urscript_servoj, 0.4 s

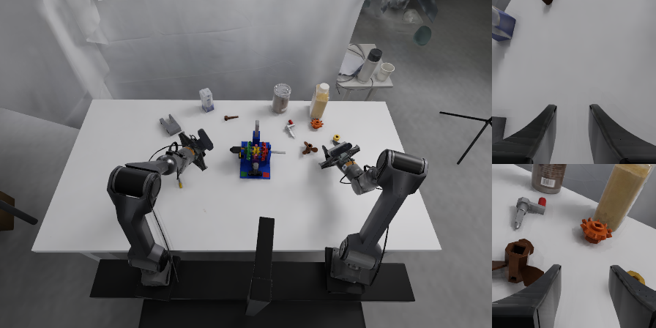R joints -3 120 -36 -36 -61 -11, 439 -319 65, 92 25 -30, 34 -90 29, 39. L joints -12 103 -48 15 -11 33, 433 197 67, 72 -19 -67, -65 -53 -55, 23. Camera -173 38 927, 52 -2 -85, -1 -100 2
servoj([-0.0588, 2.1019, -0.6303, -0.6233, -1.0715, -0.2003]) # right
rq_move(162) # right
servoj([-0.2157, 1.7956, -0.8296, 0.2628, -0.1896, 0.5799]) # left
rq_move(200) # left

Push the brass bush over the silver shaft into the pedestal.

servoj([-0.1848, 2.1584, -0.7461, -0.6914, -0.9916, 0.1339]) # right
rq_move(159) # right
servoj([-0.1758, 1.7239, -0.8735, 0.1474, 0.1310, 0.4115]) # left
rq_move(202) # left
